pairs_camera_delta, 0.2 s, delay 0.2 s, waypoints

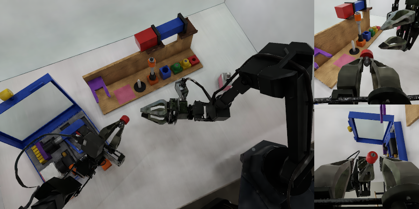R -40 26 647, -100 -1 2, 1 40 92, 45. L -118 68 640, 49 -67 55, 85 51 -14, 11. Camera 763, -1 -35 -94

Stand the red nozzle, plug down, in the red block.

R: position x=+0 y=+0 z=+0 rotation rx=+0.3 ry=-0.1 rz=+0.0 grip=-1 | L: position x=+3 y=-5 z=+2 rotation rx=+2.4 ry=+3.3 rz=+0.4 grip=-11
